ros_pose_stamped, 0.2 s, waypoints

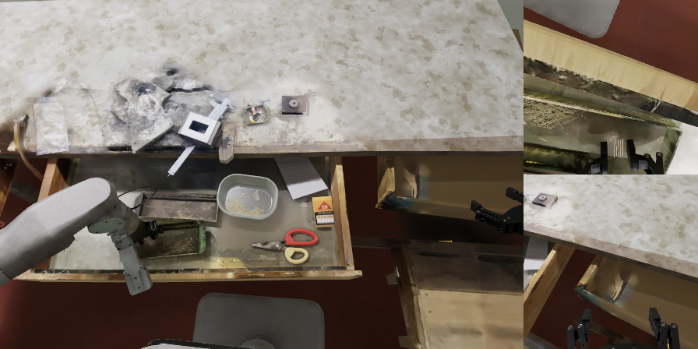R 355 -437 262, 74 29 -60, 38 -93 1, 70. L 311 288 14, 0 0 -100, -43 90 0, 23. Camera 134 -12 843, 40 2 -92, 5 -100 0
right_pose: {position: {x: 0.3552, y: -0.4368, z: 0.2618}, orientation: {x: -0.878, y: -0.175, z: -0.438, w: 0.079}}
right_gripper: {position: 0.0700}
left_pose: {position: {x: 0.3112, y: 0.2879, z: 0.0141}, orientation: {x: -0.220, y: 0.975, z: 0.001, w: 0.001}}
left_gripper: {position: 0.0235}

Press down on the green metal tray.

left_pose: {position: {x: 0.3093, y: 0.2881, z: 0.0113}, orientation: {x: -0.222, y: 0.975, z: 0.002, w: -0.002}}
left_gripper: {position: 0.0232}
